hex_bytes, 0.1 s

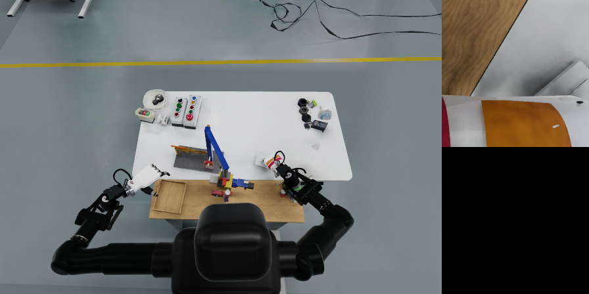R 256 1204 460, -18 97 -14, -52 3 85, 94, tips -73 87 180, -76 204 194, -69 120 144, -87 119 134, -108 124 126. L -279 1076 331, 51 84 -18, 48 -11 87, 94, tips -2 115 175, -4 228 175, 17 144 132, 32 153 122, 53 161 116. Camera 1237, 0 90 44, 100 1 0

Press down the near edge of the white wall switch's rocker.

8097FF7E3800800800000800800800800800800800800800800800800800800800800800800800800800000800800800800800800800800800800800800800800800
